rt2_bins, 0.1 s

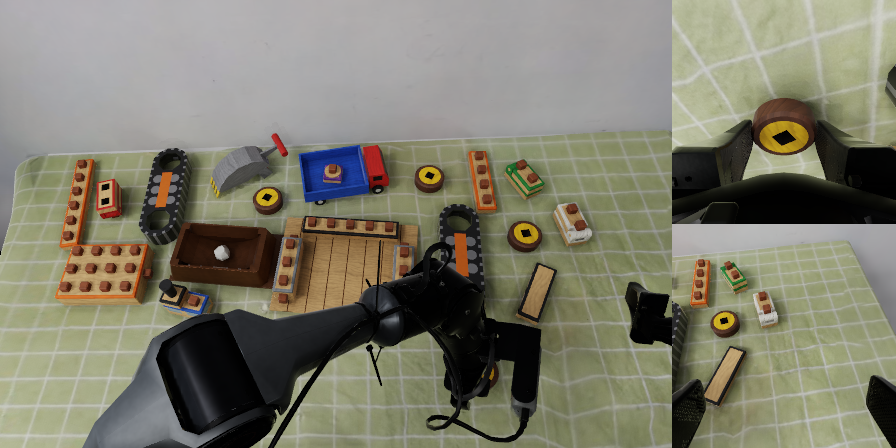R 234 -353 204, 77 -9 -63, -11 -99 0, 100. L 208 -162 26, -10 -33 -94, 96 -28 0, 51. Camera 13 -3 711, 54 5 -84, 1 -100 -5

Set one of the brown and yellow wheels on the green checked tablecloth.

0 128 128 128 128 128 128 0 128 128 128 128 128 128 157
